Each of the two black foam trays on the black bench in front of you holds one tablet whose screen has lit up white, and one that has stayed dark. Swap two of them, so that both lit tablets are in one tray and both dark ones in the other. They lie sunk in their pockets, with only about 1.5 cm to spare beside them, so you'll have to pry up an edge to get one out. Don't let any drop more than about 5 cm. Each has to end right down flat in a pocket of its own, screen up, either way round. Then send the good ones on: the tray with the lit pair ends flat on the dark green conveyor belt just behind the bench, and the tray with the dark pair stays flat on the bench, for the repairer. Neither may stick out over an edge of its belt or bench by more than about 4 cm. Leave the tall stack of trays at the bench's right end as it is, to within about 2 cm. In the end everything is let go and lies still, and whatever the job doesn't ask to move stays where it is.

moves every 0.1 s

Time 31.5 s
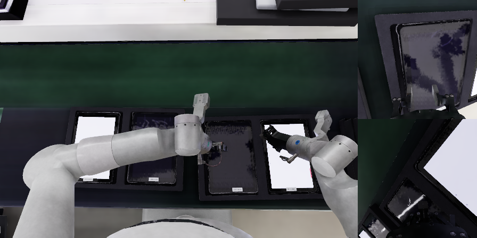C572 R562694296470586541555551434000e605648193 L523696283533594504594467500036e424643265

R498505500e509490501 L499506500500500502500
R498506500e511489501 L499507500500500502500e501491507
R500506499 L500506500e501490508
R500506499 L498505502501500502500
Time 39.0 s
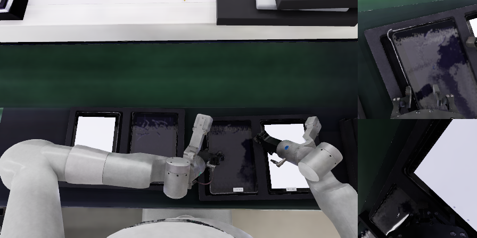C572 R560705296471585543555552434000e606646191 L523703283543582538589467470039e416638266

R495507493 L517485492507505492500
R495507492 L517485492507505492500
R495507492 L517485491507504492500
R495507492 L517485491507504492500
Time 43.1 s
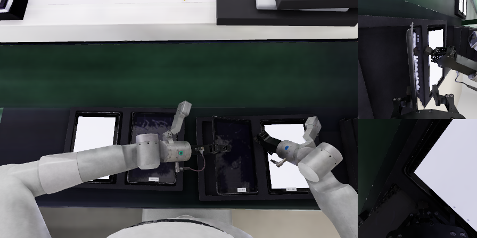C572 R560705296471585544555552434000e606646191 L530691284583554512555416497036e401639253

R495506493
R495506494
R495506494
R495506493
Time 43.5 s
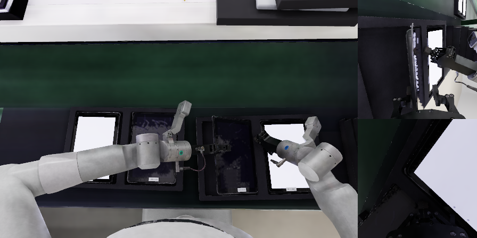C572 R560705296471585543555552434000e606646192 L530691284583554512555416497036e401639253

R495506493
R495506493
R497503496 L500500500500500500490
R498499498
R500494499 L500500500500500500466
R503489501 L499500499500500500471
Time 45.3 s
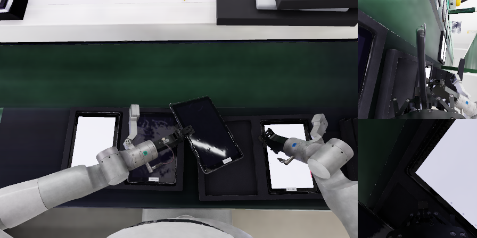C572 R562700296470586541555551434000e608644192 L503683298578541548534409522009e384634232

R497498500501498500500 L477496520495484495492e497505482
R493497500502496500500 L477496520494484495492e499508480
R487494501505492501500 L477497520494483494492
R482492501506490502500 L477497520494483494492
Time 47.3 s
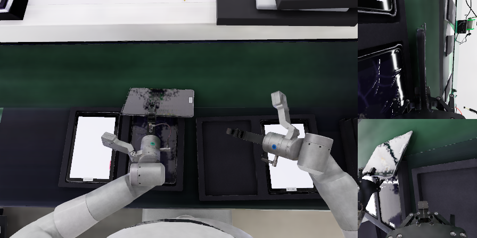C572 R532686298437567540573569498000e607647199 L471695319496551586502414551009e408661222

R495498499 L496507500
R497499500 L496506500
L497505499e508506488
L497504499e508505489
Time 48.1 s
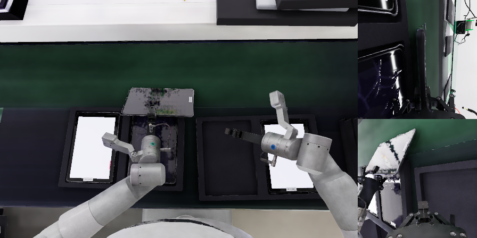C572 R531686297437566540572569500000e607648199 L471695319496550586502414550009e412664216

L497503499
L497503499
L498503499
R500500500500500500536 L498503499499499500540
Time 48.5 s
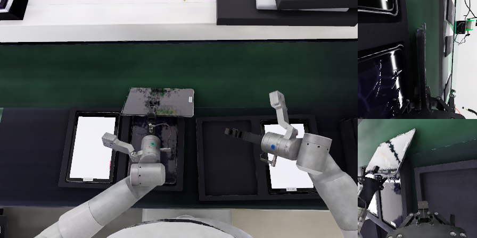C572 R531686297436566540572569500003e607648199 L471696319495551586502414551012e412664216

R500500500500500500536 L498503499499499500540
R500500500500500500529 L500499501500500500540
R500500500500500500510 L501497501501500500535
L502498500501500500522
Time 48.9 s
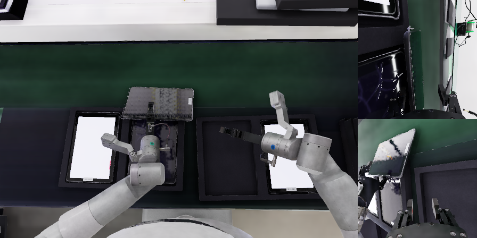C572 R531686297436566540572569500035e607648199 L470695319494550586502414550062e412664216

L502501499499500500512
L501504498
L501504497
L502504497
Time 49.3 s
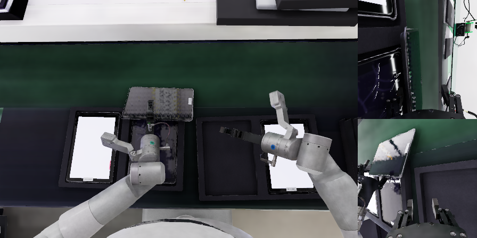C572 R531686297436566540572569500035e607648199 L470695320494550586502414550068e412664216

L502504497
L501504497
L501504497
L502504497
L502504497
L501504497
L501504497
L502500492
L502497486
L503491478e503502476
L502485475e506503468
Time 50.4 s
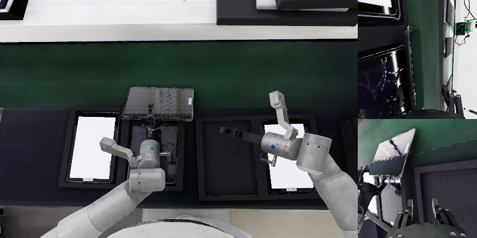C572 R531686297436566540572569500035e607648199 L471692314494551586503414551069e410663212

Re505495502 L491490475498505501500
Re506494502 L477492480497510505500
R490501499 L462496490497514509500e452466481
R477501499499499499500 L459500497497516509500e451458483
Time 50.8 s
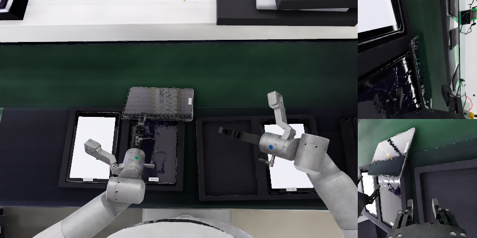C572 R529687297437567539573568499035e607648201 L462691307505556583517418555069e398654204

R457500499498498499500 L454502499497516510500
R445499502499498499500 L454502499497516511500
R438497501499497500500 L455502498497516511500
R438497501499498500500 L456502497496517511500
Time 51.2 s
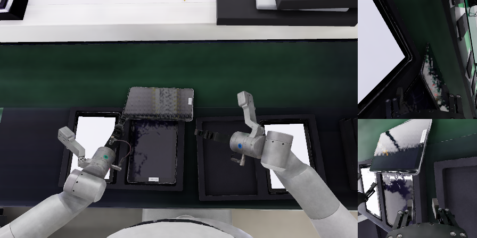C572 R509688297439571535575566499035e597658211 L445693306516562577539424552069e380630203

R439499501498498500500 L456503497496517511500
R439500499497497500500 L457504497496517511500e479426518
R440501499497497498500 L459505494496517512500e488411541
R440502497497497498500 L460505493495517512500
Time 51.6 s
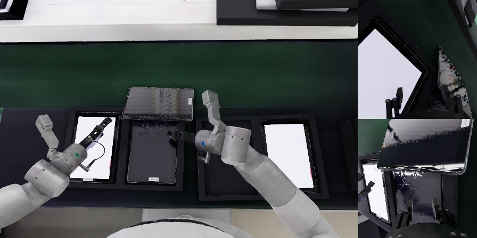C572 R485690296440574529577563498035e579665223 L429694304525568568560433545069e372600212

R439503495496496498500 L461507491494518512500
R440505494494496497500 L460507491495518512500e509459516
R440506493494496496500e459495538 L460505492496517511500e504480497
R441506492494495495500e461490540 L461502495496516510500
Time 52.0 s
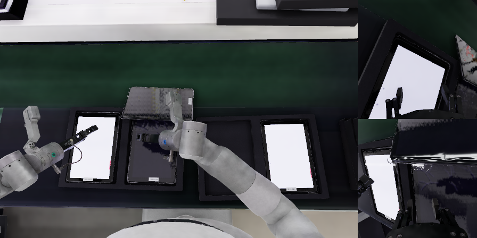C572 R462694293443580519581559497035e561666235 L415697300530578555579447531069e375580223

R445508494495495494500 L461502495496516510500
R443507493494495495500 L462503493496517510500e501495495
R449507492494496495500e460481530 L467504492496514509500e497503490
R456505493495497496500e468478530 L472501497498511507500
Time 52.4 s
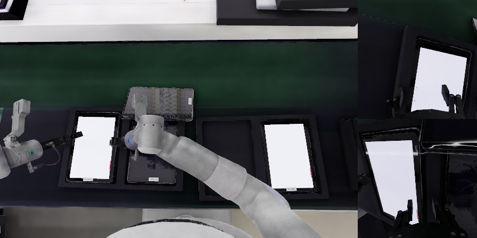C572 R441697289448585508585552498035e545661247 L401698297531585543590459515069e376577222

R471504500498498497500 L480500498498509505500
R479503499498498498500 L485501498498506503500
R491502500e500484521 L493501499499503502500e497506494
R501501506e503491512 L498500500e497506493
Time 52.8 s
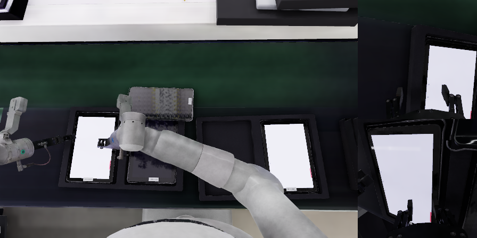C572 R433697288450586504586550499035e539654255 L396698296530587539593464509069e376578222

R503502505 L501499502
R503503502
R502503501
R502502501
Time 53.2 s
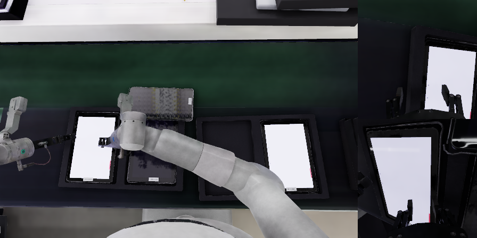C572 R434698288450587505587550499035e540654255 L396698296530587539593464509069e376578221

hold
hold
hold
hold
R500502499500500497500 L502500499500500499460
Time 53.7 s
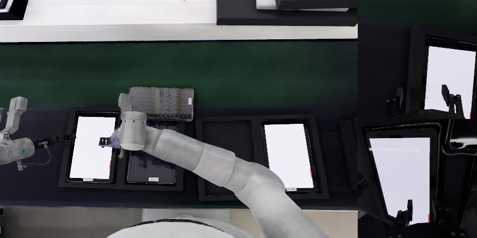C572 R434698288451587505587549498035e540653256 L396698296530587539593464509064e376578221

R500504498500500494500 L503500499500500500460
R500504500501500493500 L503501498500500500460
R500503502502500493500 L504500498500500500460
R500502504502500496500 L503502499500500500472e497507492
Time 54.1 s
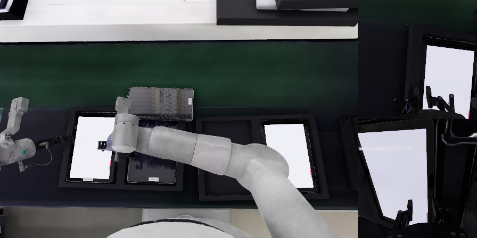C572 R434701286458591504591542497035e540645264 L397698296530587539593464509006e375579221

R502501508503499498500 L502503500500500500488e496510491
R501503503 L502503500
R500505500 L499503500
R500505500 L498505499
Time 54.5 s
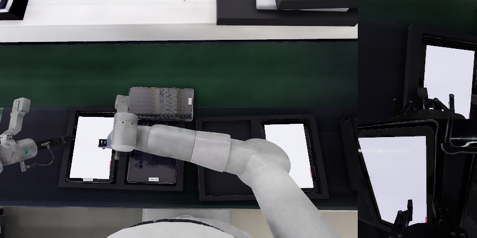C572 R434701288458591505591542498035e540643266 L398699296531586540593463508000e374582219

R500505500 L499505500
R500505499 L499505500
R500505499 L500504500
R500505499 L500504499
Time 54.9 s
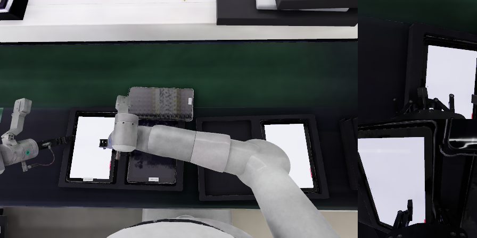C572 R434703288458591505591542498035e540643266 L398701296531586540593463509000e374584218

R499504499 L499504499
R499504499 L499505499
R499504501 L499505499
R499504501 L500505499
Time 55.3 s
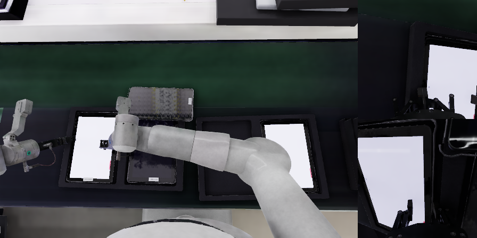C572 R434704288458591505591542498035e540642266 L398703296531586540593463509000e373585218

R500500500 L500500500
L500500500
hold
hold
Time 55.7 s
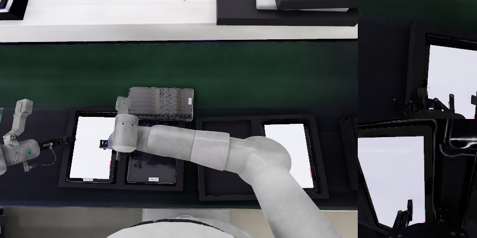C572 R434704288458591505591542498035e540642267 L398703296531587540593463509000e373586218

L500503497
L501505493
L502506492
L503505493
L503505493
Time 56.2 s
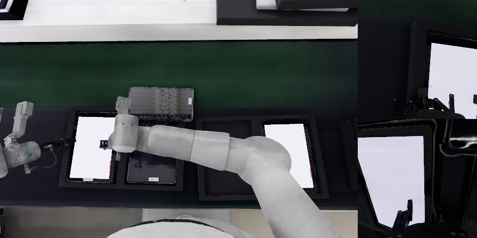C572 R434704288458591505591542498035e540642267 L398704295530586541593464509000e373586218

L503505493
L503505492
L503506491
L504506491
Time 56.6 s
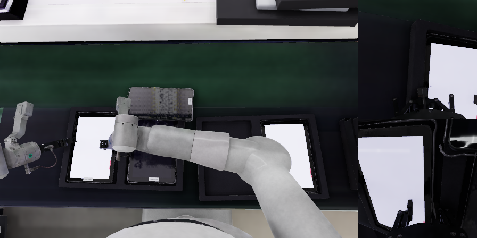C572 R434704288459591505591542498035e540642267 L398704295530586542593464508000e373585218

L504506490
L504507490
L504507489
L504507489
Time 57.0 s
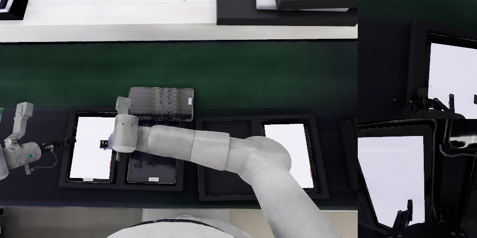C572 R434704288459591505591542499035e540642267 L398704295530586542593464508000e373585218

L504507489
L504507489
L504508489
L504508489
R498500500500497502500 L505508488
R497501500500494503500 L505508488
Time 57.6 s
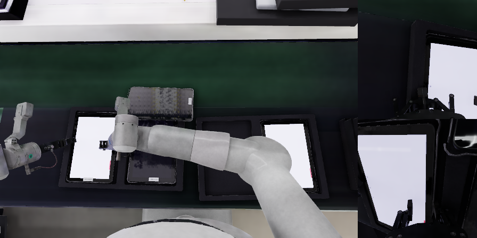C572 R433704287457590504590543502036e540642267 L398704295530586542593464508000e373585218

R495499500500495503500 L504508488
R493497499500497503500e497506494 L504507488
R490494498500499504500e497504496 L505508488
R488491496500500504500 L505508488497500499500
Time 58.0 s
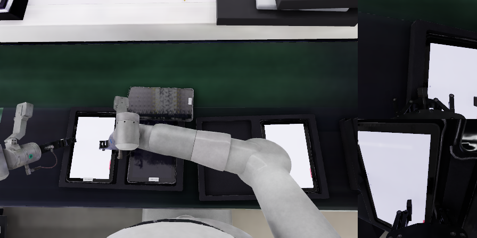C572 R433704287456590502590544505038e540643266 L398704295530586543593464508000e373585218

R487488496501499504500 L505508488497500499500
R486485496502498505500 L505508488497501499500
R485482495502498506500e498504496 L504508488497501499500
R484479494502497506507e498506495 L504507489497500499500
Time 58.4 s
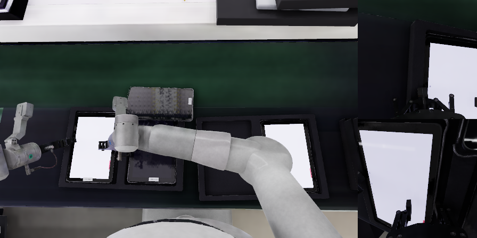C572 R433703287456590504590544507040e540642267 L398704295530586542593464507000e373585218

R484481493503498507500 L504507489497500499500
R484483494506497507500 L504507489497500499500
R484485494507497506500e500505496 L504507489497500499500
R484485493506497506500e500505496 L504507489497500499500
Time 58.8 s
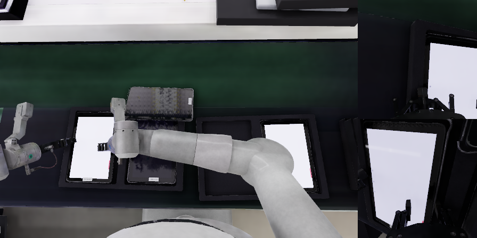C572 R433702287455589510589543512041e542643266 L398704295530586542593464508000e373585218

R484484493506498507500 L504507489497500499500
R484483493506497507500 L504507489497500499500
R484484493506497507500 L504507489497500499500
R484484493506497507500 L504507489497500499500
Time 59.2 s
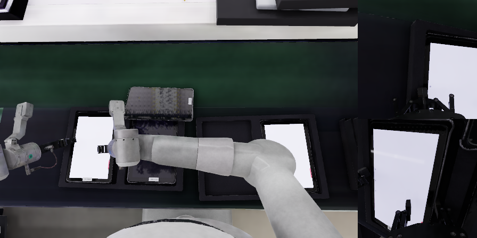C572 R433702287454587517589543517041e543644266 L398704295530586542593464508000e373585218

R484484493507497507500 L504507489497500499500
R484484493507496507500 L504507489497500499500
R484484492507496507500e500495504 L504507489497500499500
R484484492506496507500e500494505 L504507489497500499500
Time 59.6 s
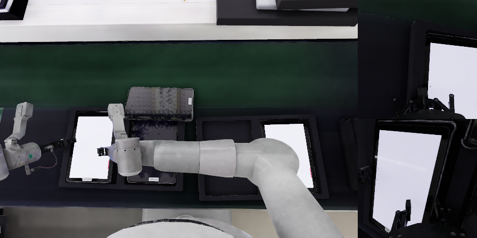C572 R433701286453585524588542523041e544644266 L398704295530586542593464508000e373585218

R484484492507496506500 L504507489497500499500
R483484492507496506500 L504507489497500499500
R483483492507496507500 L504507489497500499500
R483483492507496507500 L504507489497500499500
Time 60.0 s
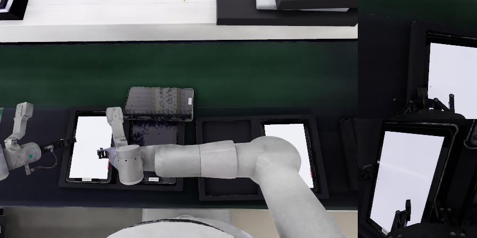C572 R433701286452582532587540528041e545643267 L398704295530586542593464508000e373585218

R483483492507496506500 L504507489497500499500
R483484492507497506500 L504507489497500499500
R483483492507497506500 L504507489497500499500
R483483492507497505500 L504507489497500499500
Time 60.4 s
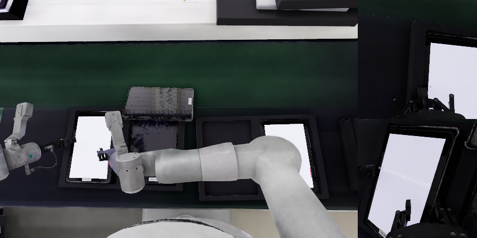C572 R433700286451578539587538532041e545643267 L398704295530586543593464508000e373585218

R483484492507497505500 L504507489497500499500
R483484492508497505500 L504507489497500499500
R483484492508498505500 L504507489497500499500
R483484492507498505500e493505494 L504507489497500499500
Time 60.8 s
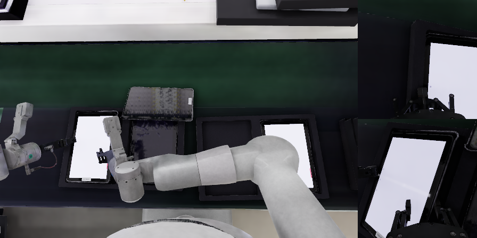C572 R433700286452574547587534536041e544644266 L398704295530586543593464508000e373585218

R483484492506497506500e495507494 L504507489497500499500
R484485492505497507500 L504507489497501499500
R484484492503498509500 L504507489497501499500
R485485492501498511500 L504507489497500499500
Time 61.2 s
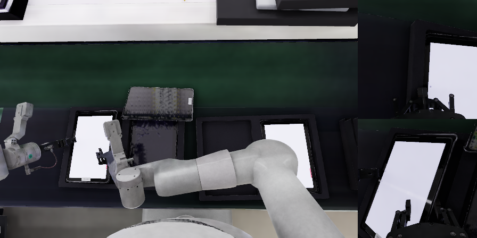C572 R432699286450570551586535536042e545646265 L398704295530586542593464507000e373585218

R486486493500498512500 L504507489497500499500
R486486493500498512500 L504507489497500499500
R486485493500499512500e507512490 L504507489497500499500
R487485493500499512500e507513488 L504507489497500499500
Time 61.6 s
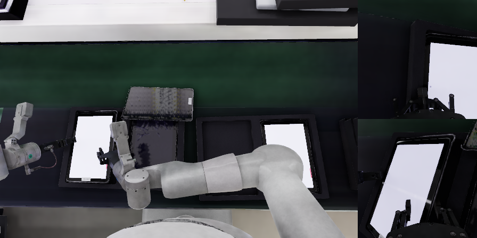C572 R433699286445565552583543534042e549649262 L398704295530585542593464508000e373585218

R488484493498499513500 L504507489497500499500
R488484494497499513500 L504507489497500499500
R490483495494500515500 L504507489497500499500
R492481496491500516500 L505508489497500499500
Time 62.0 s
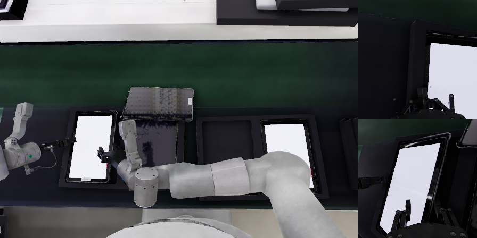C572 R433697286438560550577557528041e554652259 L398704295530586542593464508000e373585218

R493480497489501516500 L505508489497500499500
R493482497489502515500e512511486 L504507489497500499500
R493483498488503512500e507511486 L504507489497500499500
R493484498487503510500 L505507489497500499500
